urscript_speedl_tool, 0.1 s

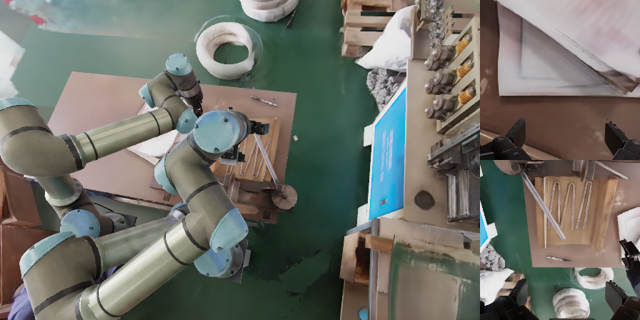R -71 710 354, 7 88 48, -98 -1 17, 88. L -284 1027 582, 0 100 0, -18 0 98, 87. Camera 1130, -11 94 33, 99 11 0

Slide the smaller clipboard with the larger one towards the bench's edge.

speedl(in_tool([0.000, 0.000, 0.000, 0.00, 0.00, 0.00]), a=5) # right
rq_move(0) # right
speedl(in_tool([-0.001, 0.002, 0.067, 0.00, 0.00, 0.00]), a=5) # left
rq_move(1) # left
